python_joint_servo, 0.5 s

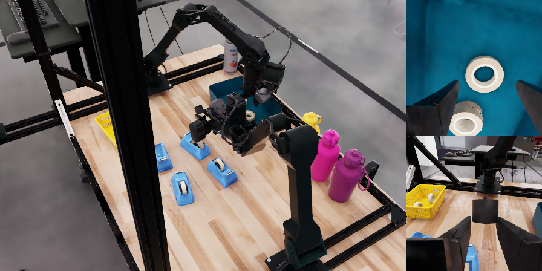R joints -4 111 53 44 -14 -4, 7 66 151, -15 96 -25, 99 16 1, 25. L joints 33 125 96 -60 -1 25, 229 112 49, 1 0 -100, -99 -15 -1, 65. Camera -449 -754 981, 35 62 -70, 87 -49 0
right.servo_j([-0.075, 1.939, 0.922, 0.765, -0.243, -0.067])
right.gripper.move(0.025)
left.servo_j([0.585, 2.182, 1.673, -1.045, -0.017, 0.442])
left.gripper.move(0.065)

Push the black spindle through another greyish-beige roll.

right.gripper.move(0.014)
left.servo_j([0.586, 2.223, 1.611, -0.945, -0.021, 0.442])
left.gripper.move(0.038)
